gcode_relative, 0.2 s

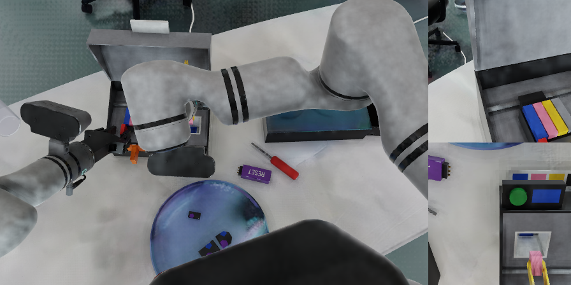R 448 -59 168, 53 -21 -82, 37 93 0, 17. L 460 100 106, 57 -44 -70, -61 -79 0, 28. Camera 101 10 725, 40 -14 -91, -34 -94 0

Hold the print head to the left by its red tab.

T1 G91 G1 X0.4 Y0.8 Z-5.3 A0.0 B0.0 C0.0 S2.8
T2 G91 G1 X0.0 Y0.0 Z0.0 A0.0 B0.0 C0.0 S28.0
